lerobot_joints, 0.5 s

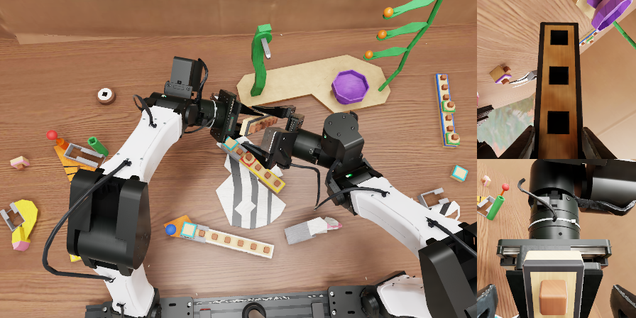R joints 22 88 39 36 -40 -45, 351 1 231, 47 87 -13, 73 -30 61, 77. L joints -16 112 81 -28 58 -82, 390 -11 178, 1 -89 -45, 74 -29 61, 31. Camera 44 46 888, 34 -2 -94, -6 -100 0
{"right_j1.pos": 22.3, "right_j2.pos": 87.9, "right_j3.pos": 39.5, "right_j4.pos": 36.3, "right_j5.pos": -40.3, "right_j6.pos": -44.6, "right_grip.pos": 82, "left_j1.pos": -15.9, "left_j2.pos": 111.5, "left_j3.pos": 81.1, "left_j4.pos": -28.3, "left_j5.pos": 58.2, "left_j6.pos": -81.7, "left_grip.pos": 33}

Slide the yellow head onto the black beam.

{"right_j1.pos": 22.3, "right_j2.pos": 87.9, "right_j3.pos": 39.7, "right_j4.pos": 36.3, "right_j5.pos": -40.2, "right_j6.pos": -44.6, "right_grip.pos": 37, "left_j1.pos": -15.8, "left_j2.pos": 111.6, "left_j3.pos": 81.9, "left_j4.pos": -29.2, "left_j5.pos": 60.2, "left_j6.pos": -80.7, "left_grip.pos": 0}
